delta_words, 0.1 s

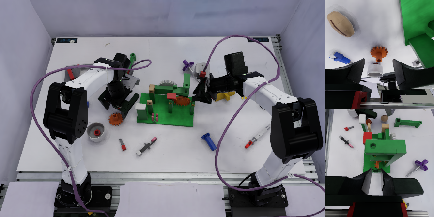R 103 818 507, -88 46 13, 14 -1 99, 25. L -211 903 489, 0 100 0, 85 0 -53, 84. Camera 955, -2 88 48, 100 2 0

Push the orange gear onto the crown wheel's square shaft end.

R close 1 L left 2 down 15 near 6 tipaway 0
